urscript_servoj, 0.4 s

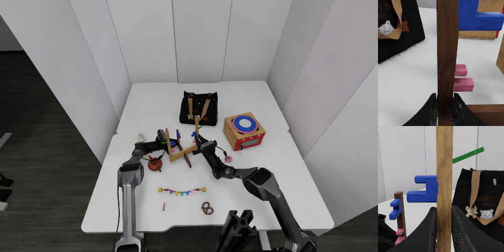R joints 32 139 -85 8 -60 -7, 527 44 171, 86 48 17, 49 -87 -1, 14. L joints 5 149 -113 93 -65 -59, 574 169 69, 41 -87 -29, -91 -42 -1, 14. Camera -129 78 961, 68 1 -73, 0 -100 -2
servoj([0.5635, 2.4320, -1.4841, 0.1462, -1.0553, -0.1189]) # right
rq_move(220) # right
servoj([0.0862, 2.6009, -1.9770, 1.6163, -1.1415, -1.0278]) # left
rq_move(220) # left

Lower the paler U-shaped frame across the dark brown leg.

servoj([0.5523, 2.4311, -1.4852, 0.1264, -1.0736, -0.1059]) # right
rq_move(255) # right
servoj([0.0862, 2.6041, -1.9770, 1.6163, -1.1415, -1.0315]) # left
rq_move(255) # left
